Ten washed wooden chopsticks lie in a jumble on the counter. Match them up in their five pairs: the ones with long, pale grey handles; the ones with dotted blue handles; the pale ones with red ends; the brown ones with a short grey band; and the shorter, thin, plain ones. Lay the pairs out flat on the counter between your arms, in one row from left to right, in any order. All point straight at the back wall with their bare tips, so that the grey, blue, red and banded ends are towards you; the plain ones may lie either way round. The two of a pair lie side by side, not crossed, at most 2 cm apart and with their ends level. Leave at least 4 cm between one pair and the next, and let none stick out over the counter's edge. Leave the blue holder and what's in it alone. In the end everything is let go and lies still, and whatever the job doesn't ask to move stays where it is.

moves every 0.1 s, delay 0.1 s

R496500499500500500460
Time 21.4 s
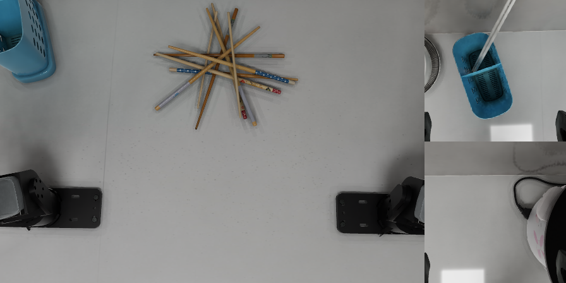C579 R595604316502589546600498498098 L416606322503589545600499494098

R492500497500500500460
R479500493500499499460
R466500488500499499460
R473498488501500499467
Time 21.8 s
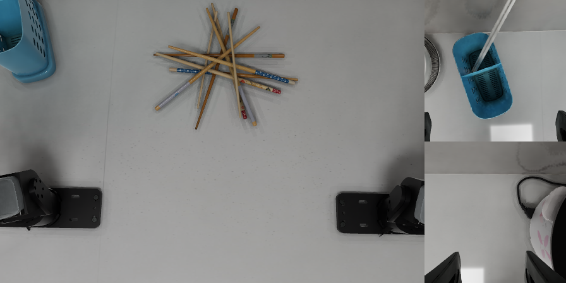C579 R590604316501589546600498501040 L416606322503589545600499494098

R474500487501502499487
R473504486500504499500
R467507486499503499500
R466511487499504500500
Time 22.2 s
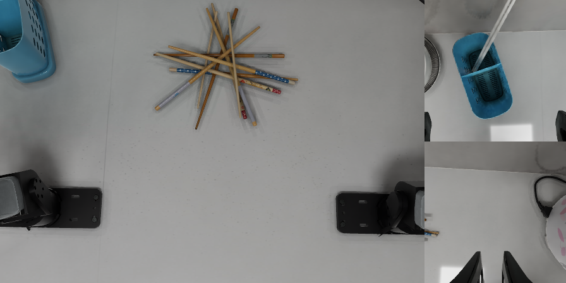C579 R578605313500589546600498505018 L416606322503589545600499494098

R470514488499506499500
R469518489499506499500
R469519492499506499500
R470520495499506499500
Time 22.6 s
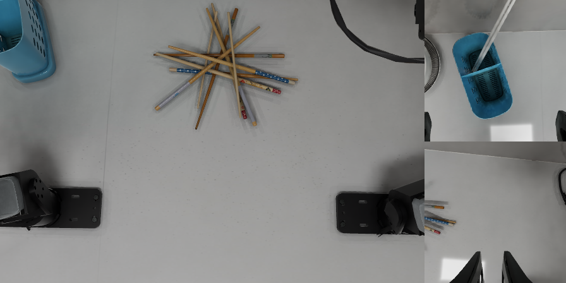C579 R565611308499591542600497508018 L416606322503589545600499494098

R471521497498506500500
R479517501498506500500
R477519502497506499500
R474520502496505499500
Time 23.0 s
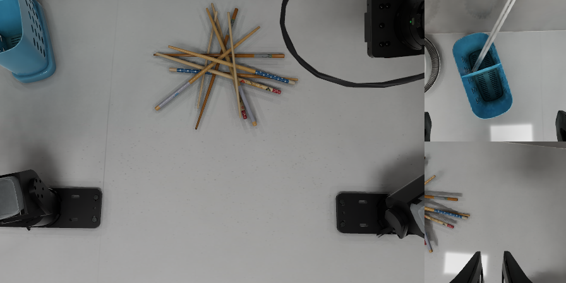C579 R555617306500592538600497507018 L416606322503589545600499494098

R467525500495503499500
R475521500496503499500
R475521501496503500500
R473521502495503500500
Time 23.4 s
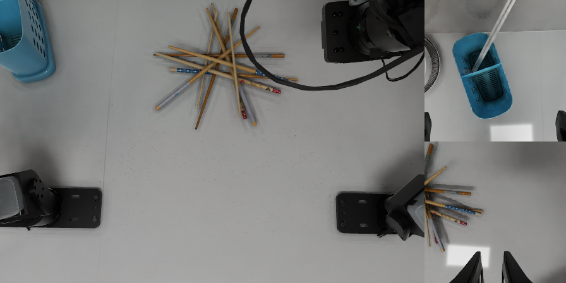C579 R545624306501595532600497507018 L416606322503589545600499494098

R467525502493502500500
R472522501494501500500
R470519501494501502500
R467517501495501503500
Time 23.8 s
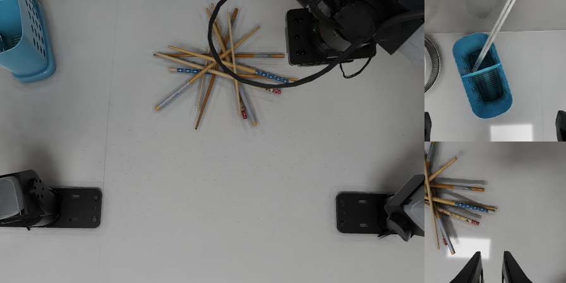C579 R537632306503597525600495507018 L416606322503589545600499494098

R462521502493500502500
R467517502495500502500
R467517503494500503500
R466517502494500503500
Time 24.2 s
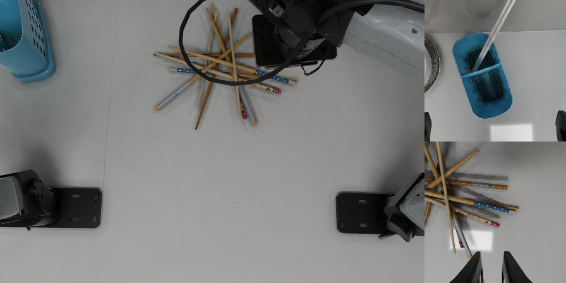C579 R527640307503598519600496508018 L416606322503589545600499494098

R462520503493500503500
R470517501494500502500
R475517500494500502500
R480515500495500502500
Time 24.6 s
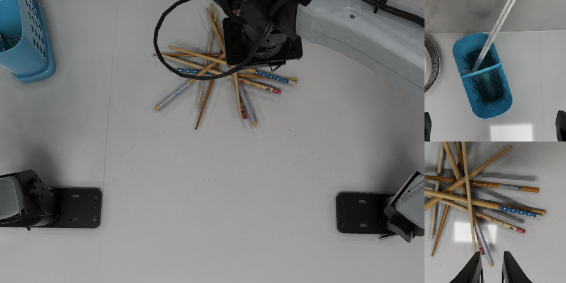C579 R518647309501599512600498508018 L416606322503589545600499494098

R480515501496499502500
R482515500496499501500
R486510499497499501500
R490508499
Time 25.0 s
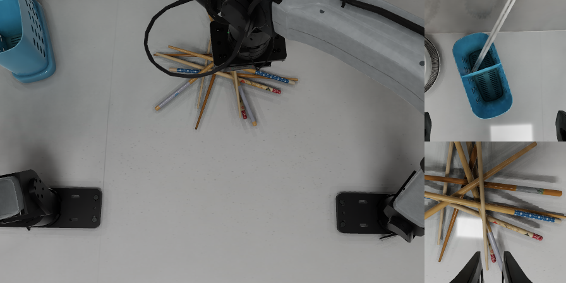C579 R514652309500600508600499509018 L416606322503589545600499494098

R493507499
R495509498
R497512497497499500500
R498515495497499499500
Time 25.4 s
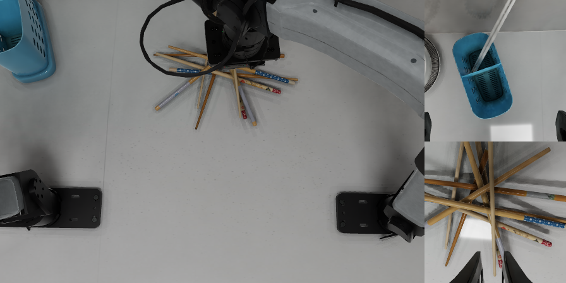C579 R512653310498600509600501509018 L416606322503589545600499494098

R500513495496499498500
R501512495497499498500
R501511495497499498500
R501510495498499498500
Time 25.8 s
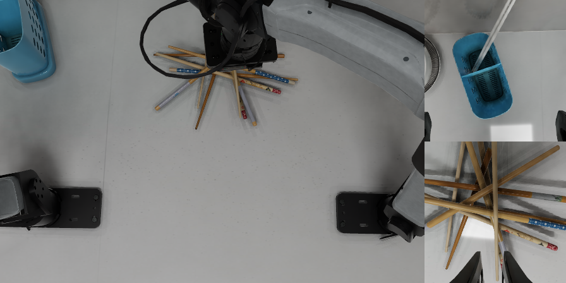C579 R511656310497600508600502509018 L416606322503589545600499494098

R502508495498499498500
R502507495498500498500
R502506495497500497500
R502506495497499497500
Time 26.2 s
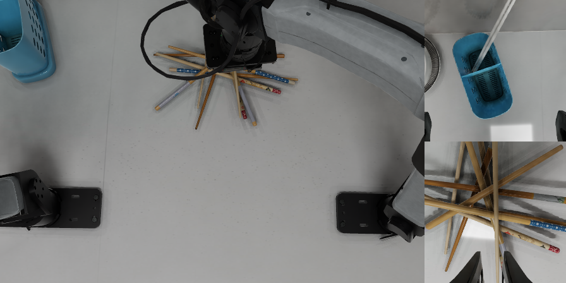C579 R511656310497600508600502509018 L416606322503589545600499494098

R502505495497499497500
R502504495498499498500
R502504495498499498500
R502504495498499498500
R502504495498499498500
R502504495498499498500
R502504495498499498500
R502504495498500498500
R502503495498500498500
R502503496
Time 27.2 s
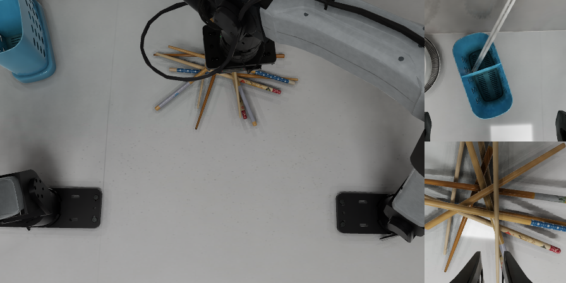C579 R511657310497600508600502510018 L416606322503589545600499494098

R502503497
R502503498
R502503498
R502502498
R502502498
R502502498
R502502498
R502502498
R502502498
R501501498
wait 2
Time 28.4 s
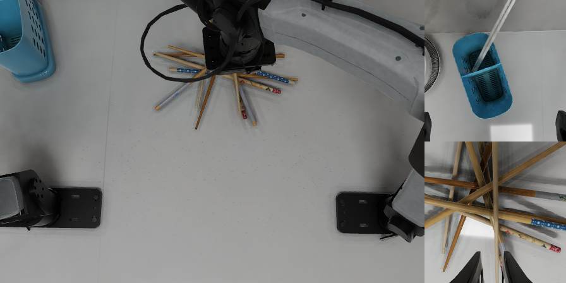C579 R511658310498600507600501510018 L416606322503589545600499494098

R501503500
R501506501
R501513501
R501518502
R500517503
R498514505
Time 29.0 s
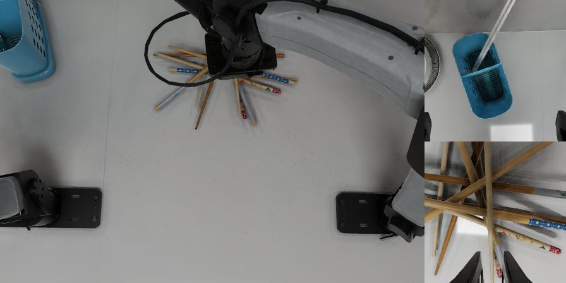C579 R512662308500600505600499510018 L416606322503589545600499494098

R497511506
R497509506
R497509506
R498509505
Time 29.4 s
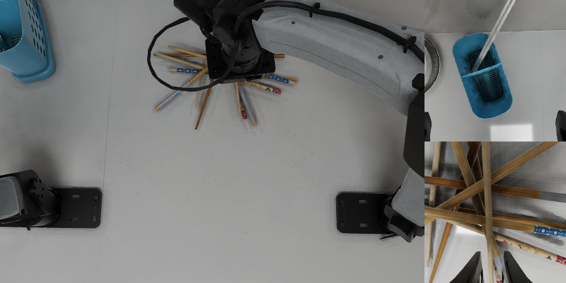C579 R512665308500600505600499510018 L416606322503589545600499494098

R498509505
R499509504
R498506505
R498503505
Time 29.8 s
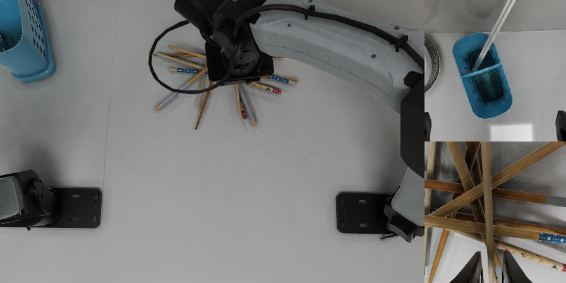C579 R512668308500600505600499510018 L416606322503589545600499494098

R498501505
R499500504
R499500504
R499500504
R500500504
R500500504
R500500503
R499500503
R500500503
R500500504
R500500504
R500500504
R500500503
R499500503
R499500503
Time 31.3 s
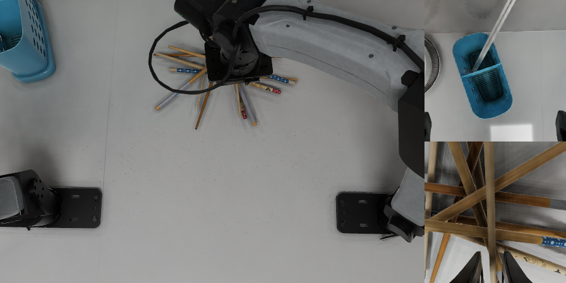C579 R512669309500600505600500510018 L416606322503589545600499494098

R500500502
R500500502
R500500502
R500500502
R500500502
hold
R499499501501499500495
R500499501501499500495
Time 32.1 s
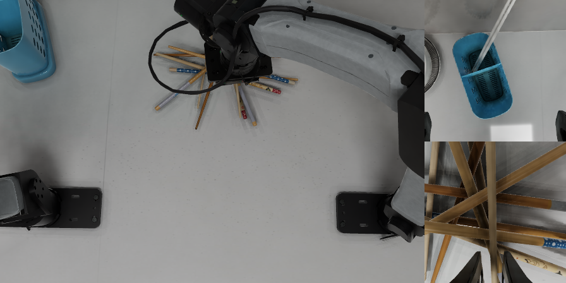C579 R512669309499600506600500510017 L416606322503589545600499494098

R500499501500499500494
R501499501500500500495
R500499501500500500495
R500499501500500500495
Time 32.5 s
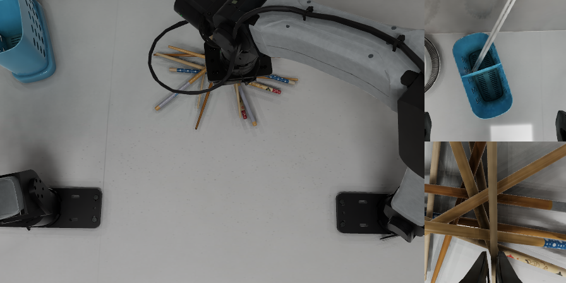C579 R511669309499600506599500510008 L416606322503589545600499494098

R500499501500500500495
hold
hold
hold
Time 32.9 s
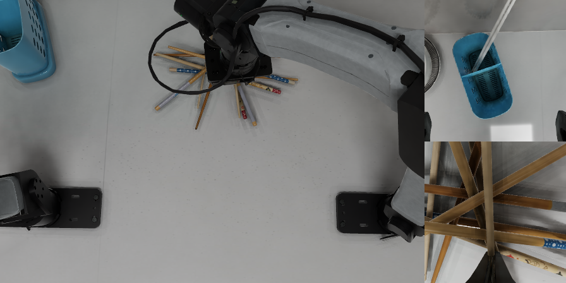C579 R511669309499600506599500510003 L416606322503589545600499494098

R500499501500500500507
hold
hold
hold
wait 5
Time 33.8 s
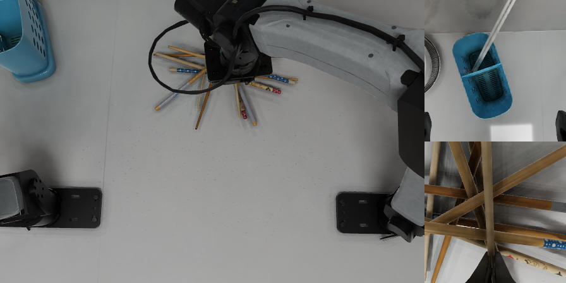C579 R511669309499600506599500510003 L416606322503589545600499494098

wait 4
R499497500
R498495501501500501500
R498488501
R500482500
R501475498
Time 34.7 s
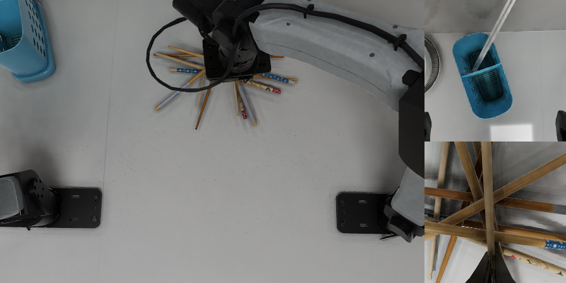C579 R511667310498600507599501510003 L416606322503589545600499494098

R503471495
R510474482499501499500
R515475470499502500500
R519480460499503500500
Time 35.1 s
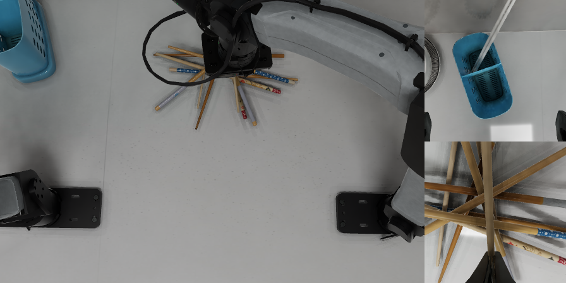C579 R511662309498600506600501510003 L416606322503589545600499494098

R522488451498503500500
R521495450497503499500
R521498451497504499500
R521497453498505500500
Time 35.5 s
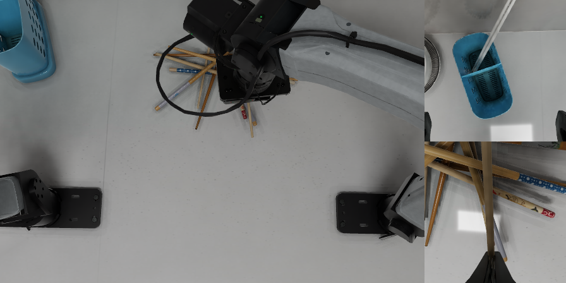C579 R517658296499600505600501509003 L416606322503589545600499494098

R522497453499505501500
R516497466499504501500
R516498466499504501500
R517500464499505500500
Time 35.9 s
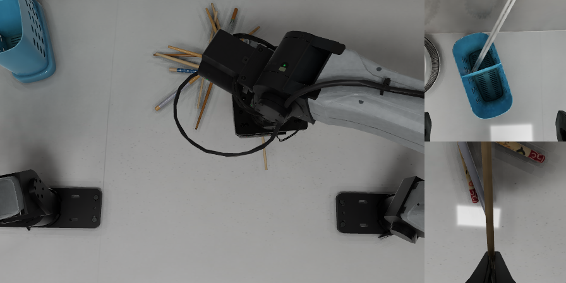C579 R521657284499600503600501507003 L416606322503589545600499494098

R522501455498505500500
R517498465499504500500
R518499467499505500500
R520501464499505499500
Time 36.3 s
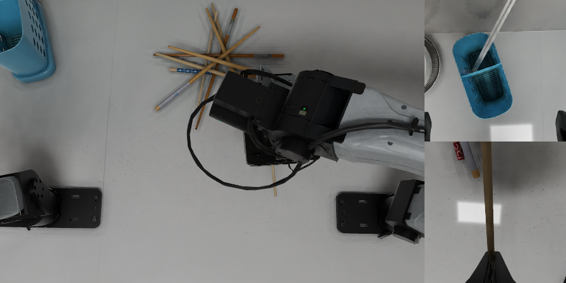C579 R525657273498600502600502506003 L416606322503589545600499494098

R525504456498505498500
R521502466498505499500
R521505468498506499500
R522509466498507498500
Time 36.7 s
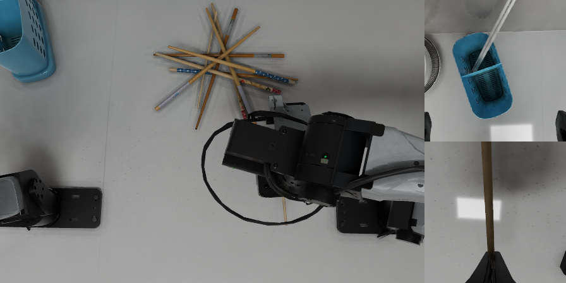C579 R529657262498600501600502505003 L416606322503589545600499494098

R525513459498505498500
R519509470499506499500
R518515474499507499500
R516520475499508500500
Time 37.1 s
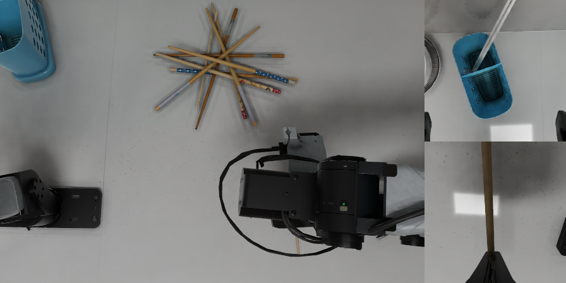C579 R534660251499600499600501504003 L416606322503589545600499494098

R517523475499506499500
R512523482499506500500
R505521491499506502500
R503521495500505502500
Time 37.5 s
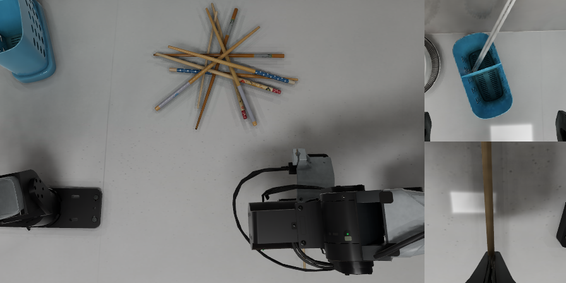C579 R538666244501600498600499501003 L416606322503589545600499494098

R503518496500503502500
R502516496
R503514498
R504514498
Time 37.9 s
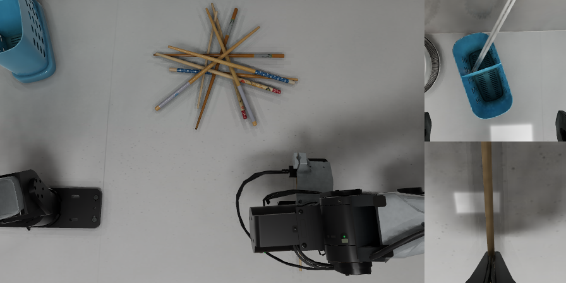C579 R537671243499600498600501498003 L416606322503589545600499494098

R505514499
R506513499
R506512499
R506511499
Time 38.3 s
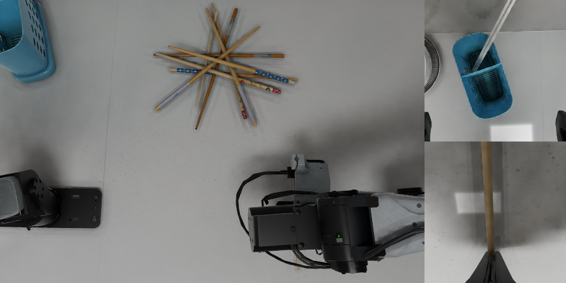C579 R537673243498600498600502498003 L416606322503589545600499494098

R506509499
R507507499
R507505499
R508505499
